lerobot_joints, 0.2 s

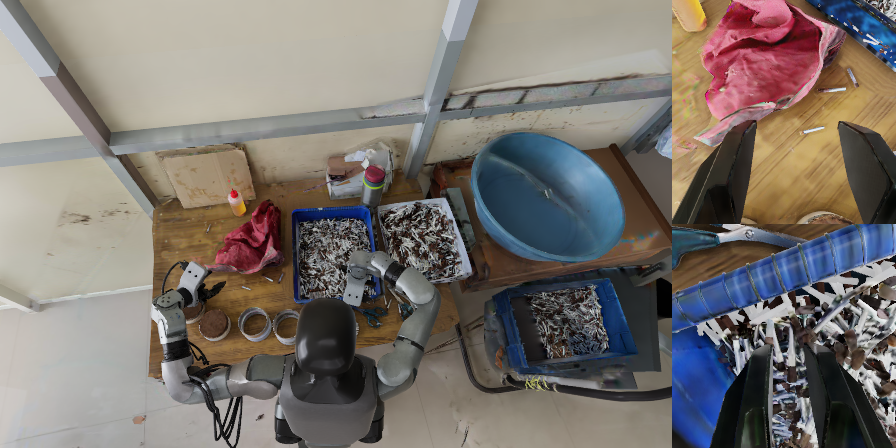R joints -103 -44 91 14 -1 -28 71, 289 -64 51, -1 0 -100, 22 98 0, 16. L joints 11 73 50 -1 -39 42 -67, 250 325 143, 68 -45 -57, -54 -84 1, 47. Camera -121 1 1166, 48 1 -88, 5 -100 2
{"right_j1.pos": -102.9, "right_j2.pos": -44.1, "right_j3.pos": 90.9, "right_j4.pos": 14.3, "right_j5.pos": -1.5, "right_j6.pos": -27.9, "right_j7.pos": 71.4, "right_grip.pos": 19, "left_j1.pos": 10.6, "left_j2.pos": 72.7, "left_j3.pos": 49.7, "left_j4.pos": -1.5, "left_j5.pos": -38.9, "left_j6.pos": 42.4, "left_j7.pos": -67.4, "left_grip.pos": 57}

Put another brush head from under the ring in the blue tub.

{"right_j1.pos": -106.6, "right_j2.pos": -47.5, "right_j3.pos": 89.7, "right_j4.pos": 11.9, "right_j5.pos": 2.7, "right_j6.pos": -28.3, "right_j7.pos": 75.1, "right_grip.pos": 20, "left_j1.pos": 10.6, "left_j2.pos": 72.7, "left_j3.pos": 49.7, "left_j4.pos": -1.5, "left_j5.pos": -38.9, "left_j6.pos": 42.4, "left_j7.pos": -67.4, "left_grip.pos": 58}
